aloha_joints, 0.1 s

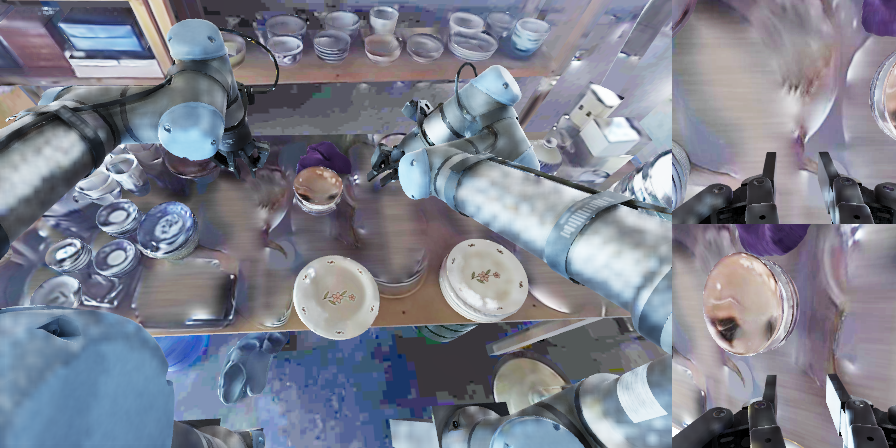R joints -73 -101 -110 -43 120 20, 548 -135 190, 8 54 -84, 2 -84 -54, 35. L joints -89 -99 -100 -66 90 0, 560 173 206, 8 0 -100, 0 -100 0, 30. Camera 75 3 753, 52 -5 -85, -5 -100 3
[-1.560, -1.725, -1.742, -1.158, 1.573, -0.005, 0.34, -1.280, -1.761, -1.924, -0.756, 2.095, 0.352, 0.41]

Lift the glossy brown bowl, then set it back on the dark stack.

[-1.615, -1.882, -1.627, -1.187, 1.576, -0.060, 0.20, -1.274, -1.933, -1.847, -0.688, 2.202, 0.368, 0.28]
